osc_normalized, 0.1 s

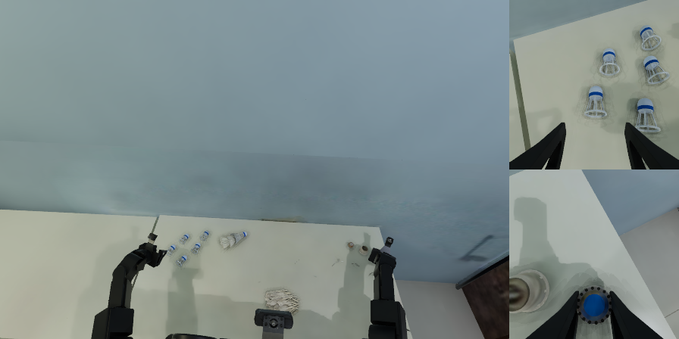R 532 -535 24, 51 -25 -82, -43 -90 0, 28. L 439 508 102, 67 -24 -70, -34 -94 0, 55. Camera -78 41 1257, 68 5 -73, 8 -100 1

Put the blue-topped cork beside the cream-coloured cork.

[-0.001, 0.000, -0.007, 0.000, 0.000, 0.000, 0.52, 0.000, 0.000, 0.000, 0.000, 0.000, 0.000, -0.11]
